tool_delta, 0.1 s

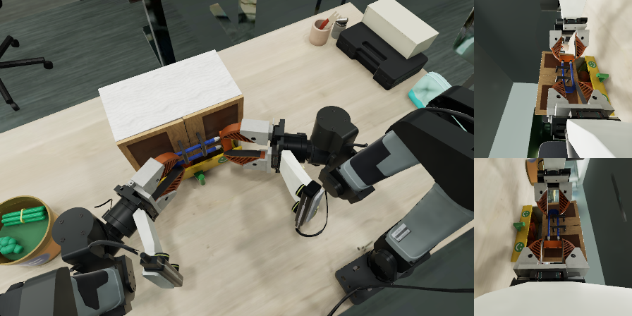R -16 518 303, -99 7 12, -6 -99 10, 54. L -126 516 253, 55 5 83, 4 100 -9, 36. Camera 659, 0 89 46, 100 0 0

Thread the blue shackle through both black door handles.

R500503500500500499485 L500500500500500500485
